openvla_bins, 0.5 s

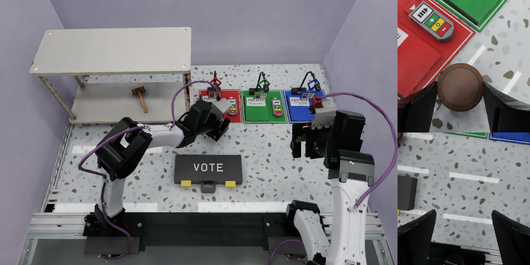R 322 32 808, -8 -29 95, 99 -13 5, 75. L 84 -29 1060, 67 -23 71, 64 66 -39, 63. Camera 964, -2 -49 -87

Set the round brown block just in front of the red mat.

128 127 128 129 128 128 223 129 128 129 128 128 128 65
